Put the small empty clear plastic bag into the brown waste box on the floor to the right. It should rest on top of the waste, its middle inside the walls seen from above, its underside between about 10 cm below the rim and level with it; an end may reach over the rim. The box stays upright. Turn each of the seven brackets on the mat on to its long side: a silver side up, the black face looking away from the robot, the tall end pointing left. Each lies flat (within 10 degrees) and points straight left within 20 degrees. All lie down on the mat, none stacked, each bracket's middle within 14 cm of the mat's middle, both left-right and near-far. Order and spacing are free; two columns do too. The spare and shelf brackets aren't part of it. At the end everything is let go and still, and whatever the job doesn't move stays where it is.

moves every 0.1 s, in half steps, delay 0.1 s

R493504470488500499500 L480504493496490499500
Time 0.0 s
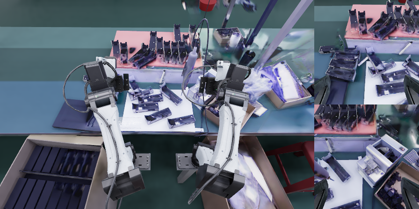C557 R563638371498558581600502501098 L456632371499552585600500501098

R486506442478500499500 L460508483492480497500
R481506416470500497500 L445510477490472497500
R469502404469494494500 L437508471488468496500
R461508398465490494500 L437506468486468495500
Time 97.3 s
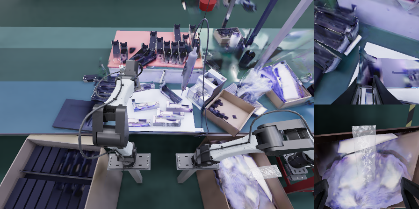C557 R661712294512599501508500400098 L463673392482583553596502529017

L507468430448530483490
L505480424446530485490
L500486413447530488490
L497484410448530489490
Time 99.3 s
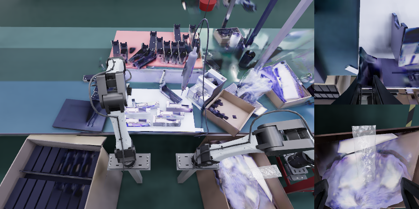C557 R661712294512599501508500400098 L456695373502593464600499504017

L508502489487500500490
L507500488487500500490
L508500486487500500490
L508500486487500500490
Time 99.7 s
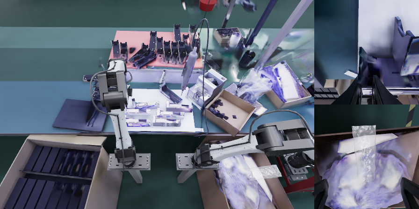C557 R661712294512599501508500400098 L456698373502593463600500504017

L508500486487500500490
L508496486487498500490
L509494484487498500490
L508492483487500500490
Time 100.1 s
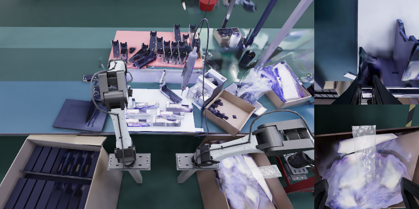C557 R661712294512599501508500400098 L456699373502592462600500504017

L508492483487500500490
L508492483488500499490
L508492483488500499490
L508492483490500500490
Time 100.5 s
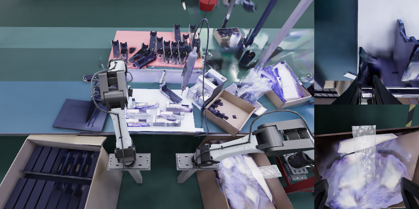C557 R661712294512599501508500400098 L456699374501592461600500504017

L508492483490500500490
L506492485493500500490
L501490488
L499490492
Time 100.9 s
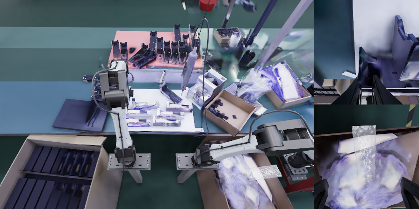C557 R661712294512599501508500400098 L457699372501591458600500504017

L499492494
L498494499
L497494500
L499496502
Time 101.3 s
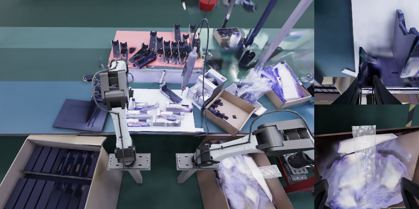C557 R661712294512599501508500400098 L458699371502590457600500504017

L499496502
L500496503
L500496503
L500496503
L499496502
L499496502
L500496503
L500496503
L500496503502500501523
L499496502502500501523
L499498502502500501517
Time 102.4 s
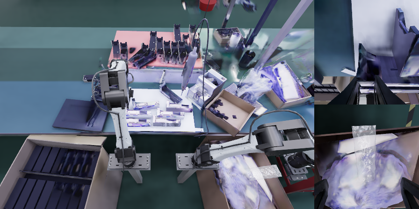C557 R661712294512599501508500400098 L458698371502590456600500504039

L499502504
L499504504
L499506504
L496504512508504499500
L496504519516508499500
L497498528527514500500
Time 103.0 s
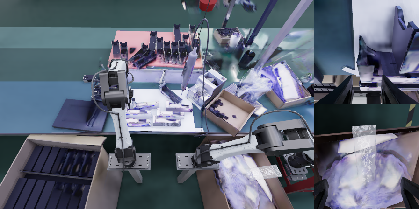C557 R661712294512599501508500400098 L458698372501591458600500503039

L497494530537522500500
L500490527544526498500
L501490528545530496500
L506490532548532496500
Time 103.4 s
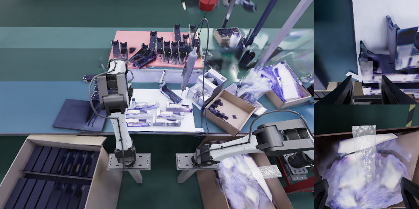C557 R661712294512599501508500400098 L457694374499597476600499495039

L511492536549532494500
L517492538550532493500
L523490542550532490500
L533490550551532488500
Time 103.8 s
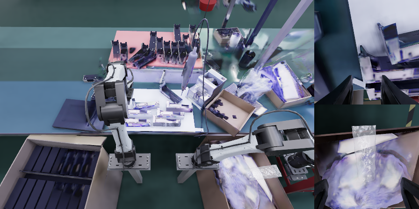C557 R661712294512599501508500400098 L458690375499600498598501482039

L539490554552532487500
L550490560552532484500
L557490565553532482500
L569488571554532481500
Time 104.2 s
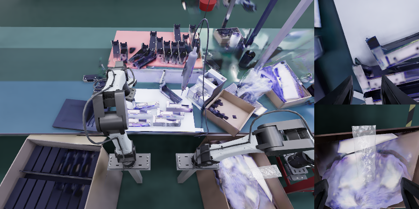C557 R661712294512599501508500400098 L464688379506598518595500469039

L575486576556532479500
L583484582555532476500
L587482587555530476500
L569484574544524481500
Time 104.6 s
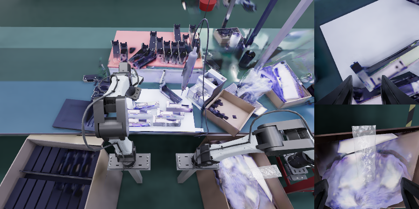C557 R661712294512599501508500400098 L474687387518591536590499457039

L573482572544522481500
L577480575544522478500
L574486565540522480500
L580488567540522477500
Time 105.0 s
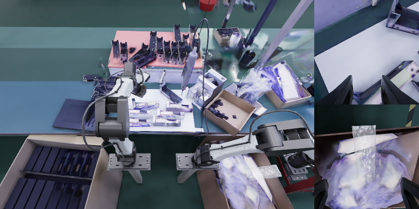C557 R661712294512599501508500400098 L484685394529583548585500448039

L581496565537522478500
L580504560532522477500
L574504555530522477500
L561500548530520477500
